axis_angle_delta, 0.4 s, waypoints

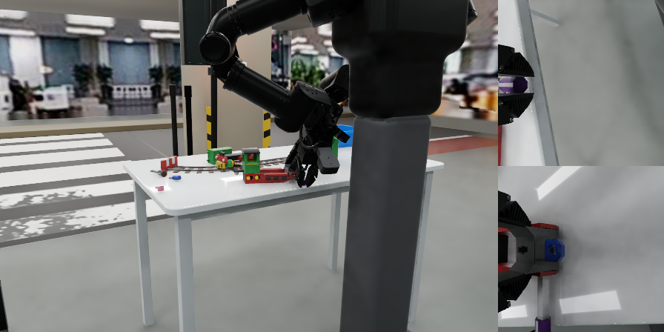R 292 112 48, 16 49 -86, -95 31 -1, 48. L 176 144 24, 49 -15 -86, 30 95 0, 18. Camera -729 828 344, 86 -46 -23, -47 -88 0

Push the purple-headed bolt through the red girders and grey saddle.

right position: -0.1 0.0 0.0; rotation: 0.25 0.92 0.29 0.3; gripper: 0.3
left position: 1.1 -0.4 0.0; rotation: -0.23 -0.95 0.19 0.5; gripper: 1.4
